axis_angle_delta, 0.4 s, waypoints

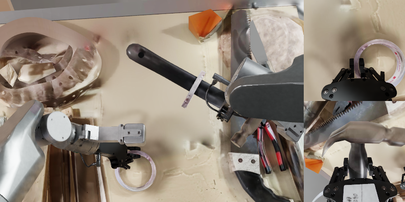R 383 -161 147, 22 -6 -97, -73 66 -20, 37. L 348 54 15, -12 -63 -77, -98 19 0, 10. Camera 122 57 983, 33 -7 -94, -20 -98 0

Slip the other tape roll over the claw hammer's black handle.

right position: 0.0 0.0 0.0; rotation: -0.26 0.89 0.38 0.1; gripper: 0.0
left position: 0.0 -0.2 -0.1; rotation: -0.88 -0.29 -0.38 0.3; gripper: 0.0
